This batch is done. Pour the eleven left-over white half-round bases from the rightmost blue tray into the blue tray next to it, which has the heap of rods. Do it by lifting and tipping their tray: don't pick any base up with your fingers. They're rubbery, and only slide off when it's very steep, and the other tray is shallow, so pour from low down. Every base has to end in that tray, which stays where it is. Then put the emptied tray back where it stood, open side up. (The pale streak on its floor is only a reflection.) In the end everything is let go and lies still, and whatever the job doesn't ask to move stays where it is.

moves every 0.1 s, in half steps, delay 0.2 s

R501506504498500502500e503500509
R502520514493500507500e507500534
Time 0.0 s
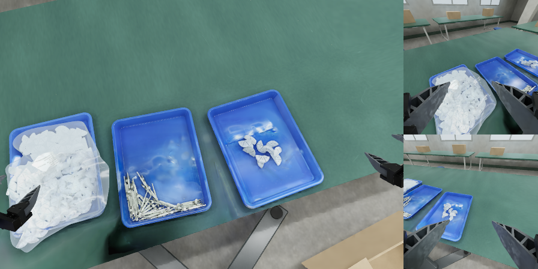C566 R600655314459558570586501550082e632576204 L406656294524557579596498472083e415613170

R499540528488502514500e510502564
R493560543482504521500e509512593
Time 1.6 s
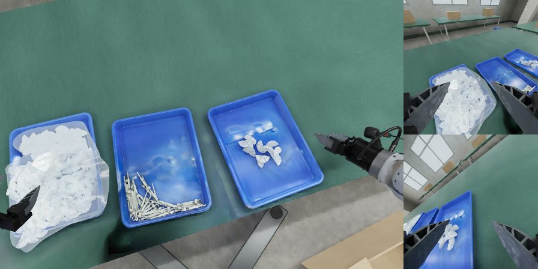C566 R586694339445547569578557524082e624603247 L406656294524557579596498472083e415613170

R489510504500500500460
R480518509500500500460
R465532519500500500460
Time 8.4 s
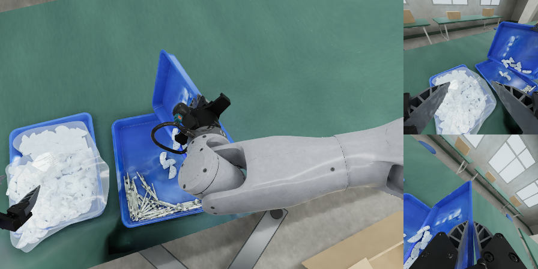C566 R493646341489541591565434537006e577599286 L406656294524557579596498472083e415613170

R420488471520474475495
R422492469520472475495
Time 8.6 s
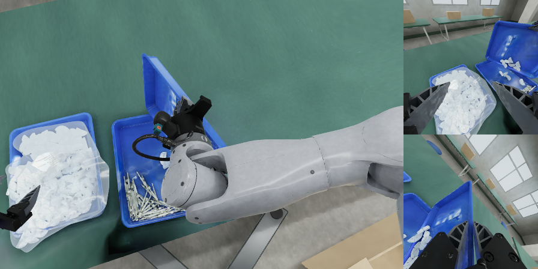C566 R485644339485535592555425538006e570598288 L406656294524557579596498472083e415613170

R429496466522472477495
R433500465524472480495
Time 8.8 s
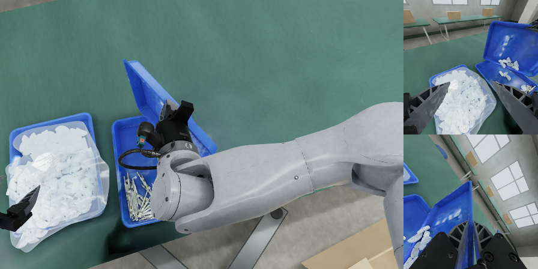C566 R477643335478531593544418537006e564597288 L406656294524557579596498472083e415613170

R442506460524472480495
R448508457524472480495
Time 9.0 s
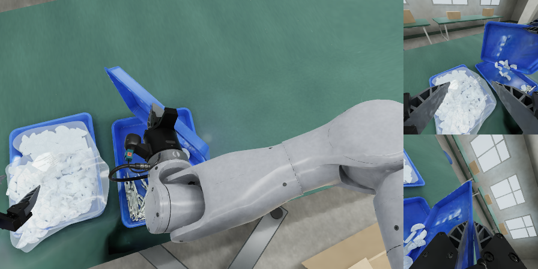C566 R470643332471524592535413534006e560596289 L406656294524557579596498472083e415613170

R455512454523472482495
R461514451525470484495
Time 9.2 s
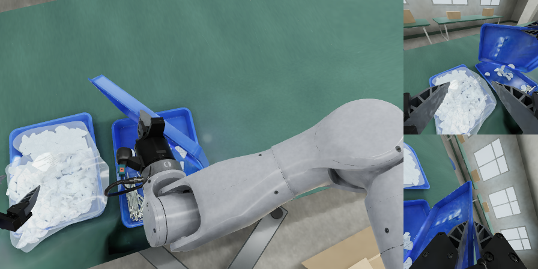C566 R464643327463519591526408530006e556595289 L406656294524557579596498472083e415613170

R474520449525470486495
R482524446525472486495
